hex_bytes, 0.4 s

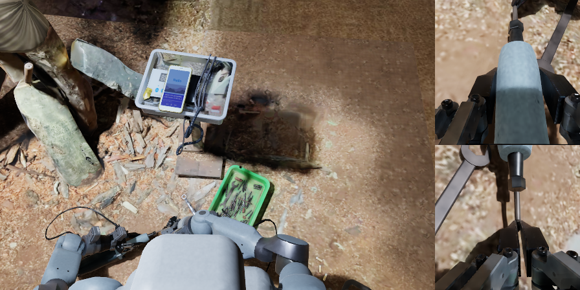R -245 1525 319, -61 79 11, -39 -42 82, 5. L -338 1525 277, 76 62 20, 44 -26 -86, 38. Camera 1545, -1 91 42, 100 1 0

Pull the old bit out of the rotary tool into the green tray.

7D08007E7800800800FFF800800800800800800CDF
